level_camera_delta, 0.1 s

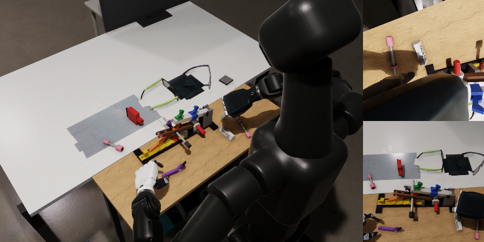R 181 952 890, -13 99 9, -93 -9 -36, 30, tips -31 83 170, -32 135 177, -33 99 117, -52 101 114, -69 103 109. L -57 1004 681, 48 69 54, -48 -31 82, 34, tips -8 84 174, -7 138 185, 6 98 122, 25 101 123, 44 103 122. Camera 1054, 0 74 68, 100 0 0

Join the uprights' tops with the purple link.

R532519498500502488506t500501500i500499500m500500500 L511517508499505500497
